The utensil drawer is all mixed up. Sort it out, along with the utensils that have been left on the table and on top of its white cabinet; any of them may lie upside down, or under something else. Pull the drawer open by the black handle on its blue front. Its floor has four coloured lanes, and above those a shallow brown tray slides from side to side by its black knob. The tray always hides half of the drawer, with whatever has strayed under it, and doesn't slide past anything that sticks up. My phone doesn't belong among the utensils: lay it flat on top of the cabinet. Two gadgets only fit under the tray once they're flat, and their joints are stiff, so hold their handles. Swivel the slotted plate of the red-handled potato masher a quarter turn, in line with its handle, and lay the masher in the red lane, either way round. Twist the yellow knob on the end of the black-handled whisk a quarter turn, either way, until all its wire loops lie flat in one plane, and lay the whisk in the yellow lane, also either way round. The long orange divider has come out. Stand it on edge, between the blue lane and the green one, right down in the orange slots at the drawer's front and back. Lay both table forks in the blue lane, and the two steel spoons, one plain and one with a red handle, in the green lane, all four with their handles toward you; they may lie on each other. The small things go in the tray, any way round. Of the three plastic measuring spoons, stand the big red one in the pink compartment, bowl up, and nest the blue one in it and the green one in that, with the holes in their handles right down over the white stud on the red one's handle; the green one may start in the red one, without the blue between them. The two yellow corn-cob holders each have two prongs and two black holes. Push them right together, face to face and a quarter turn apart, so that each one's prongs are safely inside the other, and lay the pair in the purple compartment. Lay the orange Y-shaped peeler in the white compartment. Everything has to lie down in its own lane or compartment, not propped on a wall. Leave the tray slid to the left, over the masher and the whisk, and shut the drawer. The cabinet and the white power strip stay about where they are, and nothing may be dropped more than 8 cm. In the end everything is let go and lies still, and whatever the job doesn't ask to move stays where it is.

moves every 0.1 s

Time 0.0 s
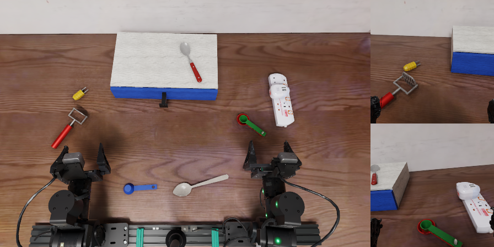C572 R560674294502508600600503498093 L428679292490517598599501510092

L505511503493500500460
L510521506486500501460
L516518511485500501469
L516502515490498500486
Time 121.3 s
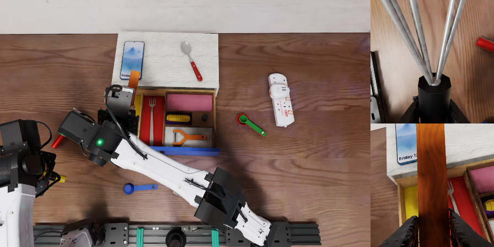C572 R463667318511565575597508479025 L402672271459591506517501598020

R590483486496532510490
R591500485495533509490
R589507483496533509490
R587510480496532510490
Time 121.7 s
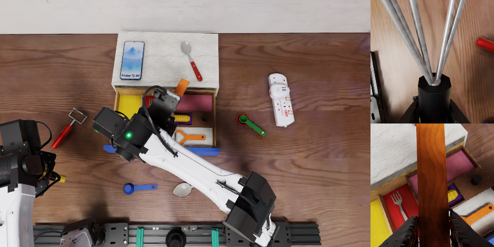C572 R488666313530569566588507453025 L402672271459591506517501598020

R586512479496532511490
R585514477496532510490
R585516475495532509490
R584519473494531508490
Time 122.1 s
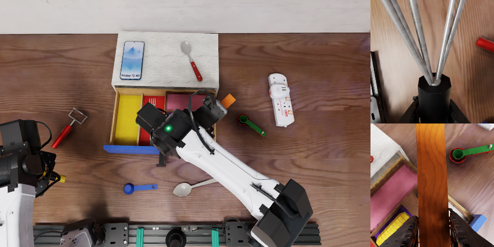C572 R516670308545574550568509427025 L402672271459591506517501598020

R583521472493531508490
R581528469492530506490
R578534467491528504490
R573544466489526503490
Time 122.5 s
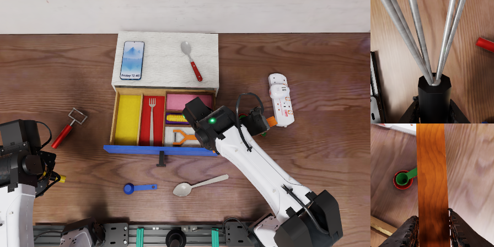C572 R547679300556579525537503407025 L402672271459591506517501598020

R568551467488525503490
R558554469489521504490
R549554470491518505490
R533550479495512505490
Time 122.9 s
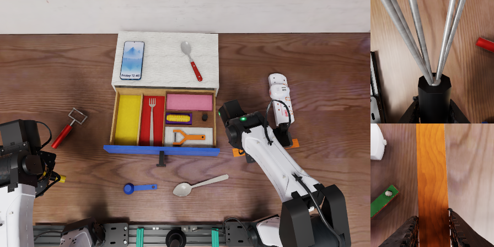C572 R565696294557582506512499401025 L402672271459591506517501598020

R522546486497508505490
R511536492498504504490
R506527492498502503490
R504517491497501502490
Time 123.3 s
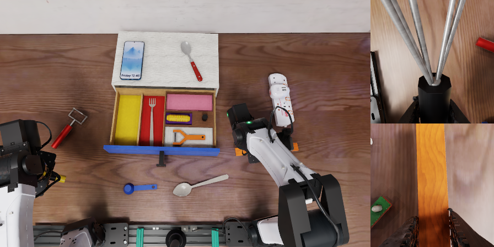C572 R568705296555583507508503400025 L402672271459591506517501598020

R504512488496501502490
R504510487496501502490
R504509487496501502490
R504509487496501501490
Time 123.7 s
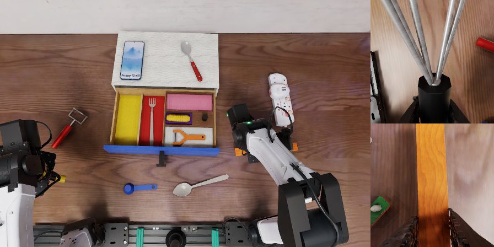C572 R568705296555583507508503400025 L402672271459591506517501598020

R504508488496501501490
R503506491497501501490
R501503495
R501502497
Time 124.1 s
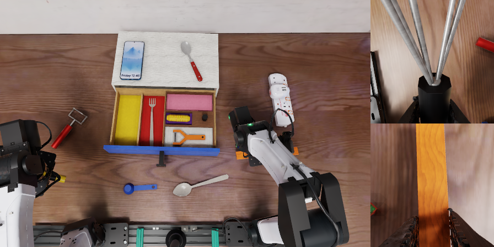C572 R569707293554584503507499400025 L402672271459591506517501598020

hold
hold
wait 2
R501508496498500500490
R502517492496500500490
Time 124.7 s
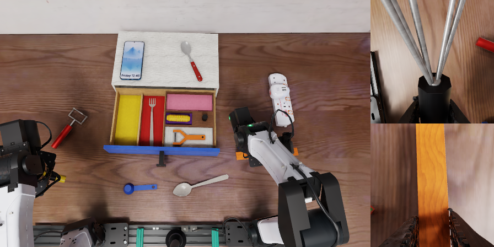C572 R570708293554584503507500400025 L402672271459591506517501598020

R501521495497500500490
R500521499499500500490
R499515503
R499510502500500500490
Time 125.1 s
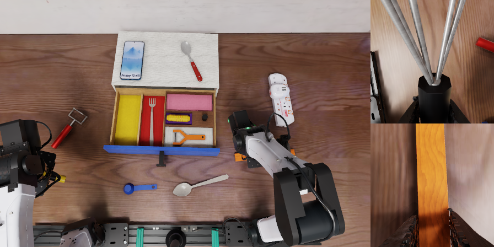C572 R570714293554584504507500400025 L402672271459591506517501598020

R500506501
R500503499
R500503498
R500503498
R500503498
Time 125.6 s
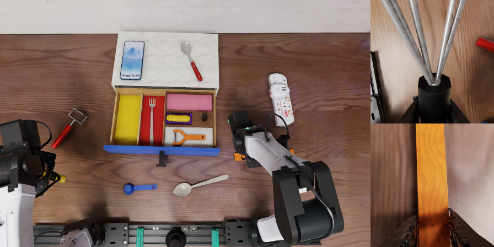C572 R570715293554584504507500400025 L402672271459591506517501598020

R500502499
hold
hold
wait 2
R500497502502500500515 L514507512495511496490
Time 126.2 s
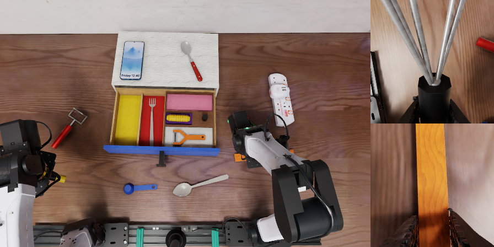C572 R570715293554584503507499400026 L403672272459591506518502598020

R499494504504500501515 L528513524490523493490
R498489507506501501513 L542518536487534489490
R498485510508501501500 L548517543487540487490
R497473515509499502500 L552514550489544486490
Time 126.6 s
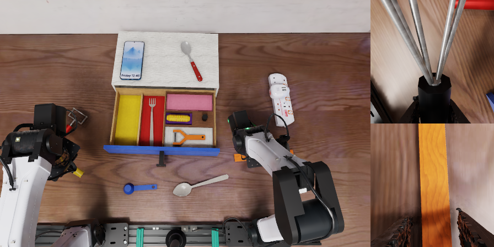C572 R569714294553584505507502400039 L415680282470595503550513585020

R496463518509497502500 L554514553489546485490
R496457514501488502500 L556515555489548485490
R495455509493480502500 L557515556489549484490
R493467511485466503500 L557515556490549484490
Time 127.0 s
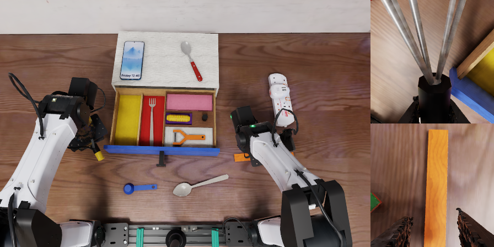C572 R569704294552585507519496402039 L432687300485599499585514550020

R490478517482456505500 L557514555491548484490
R487486527482446506500 L550509545493542485490
R484487534483439508500 L543505535493537487490
R482486541485435508500 L529499520494527490490
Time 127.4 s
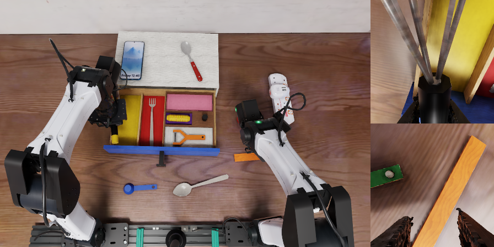C572 R566703300542590512563480425039 L445692314495600493599506511020

R480485544486433508500 L520496513497519492490
R479487544487432508500 L512495506498511494490
R479490544486431507500 L509495505500507495490
R479491544486430507500 L507496504500504496490
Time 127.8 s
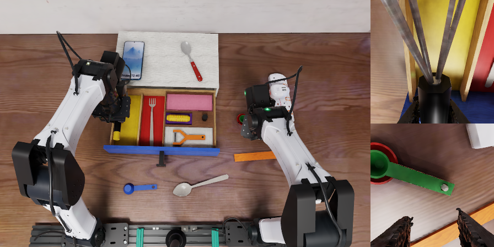C572 R562701312524595518596479481039 L448692316497600491600503500020

R478490544487430507500 L507497503500503497490
R479490541488431507500 L507497503500502497490
R479490539489433507500 L506497503500502497490
R481489529489440507500 L505498502500501497490
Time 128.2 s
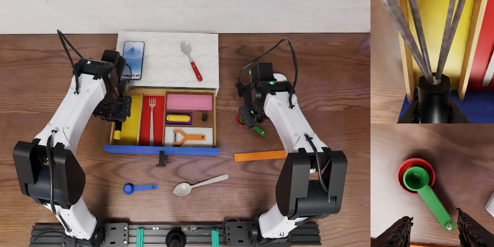C572 R559700322511599511591486539039 L449691316498600491600502499020

R483488521489448507500 L503498501
R487487513492462506500
R490488509496473506500
R493490507499484505500
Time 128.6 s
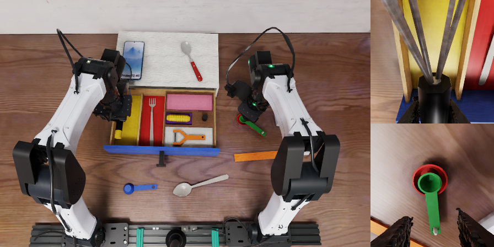C572 R555699325504600499565498576039 L450691317500600491600500498020

R494492507501491504500
R495493507502496504500
R496494506502498504500
R496494506502499503500
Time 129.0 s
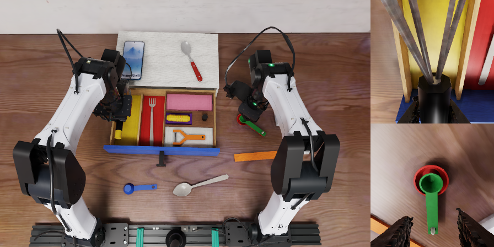C572 R555698325503600499562499579039 L450691317500600491600500498020

R496494506502499503500
R496494505502499503500
R497496503
R498498502
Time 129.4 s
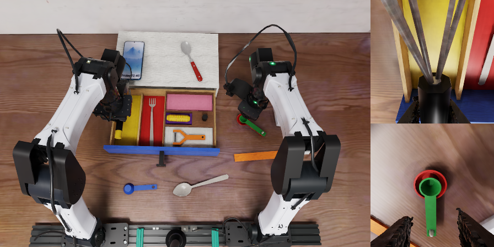C572 R554697326501600501561499579039 L450691317500600491600500498020

hold
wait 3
L499506497499500501490
L498512494497500501490
L498517493497500501490
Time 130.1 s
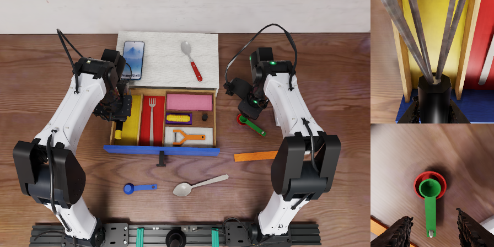C572 R554697326500600501561499579039 L450691316500600491600500498020

L497522492
L497525492498500501490
L497525491
L497528491499500501490
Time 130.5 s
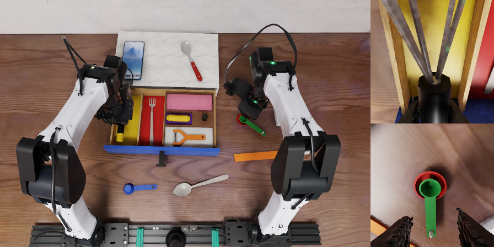C572 R554697326500600501561499579039 L449698316500600491600500498020

L497530491500500501490
L498530493501500501490
L498527494502500501490
L499523495502500501490
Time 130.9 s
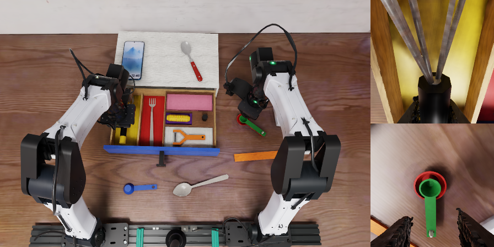C572 R554697326500600501561499579039 L449707317501600495600499498020

L499522494501500501490
L499519496501499501490
L499518496501499501490
L499515495
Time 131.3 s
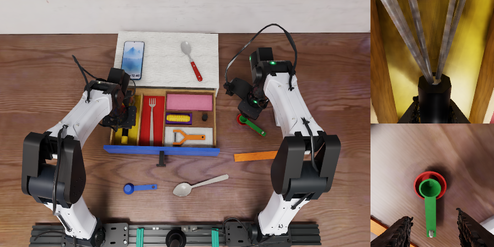C572 R554697326500600501561499579039 L450711318501600499600499498020

L499513494499500501490
L499510494
L499508493
L499508492
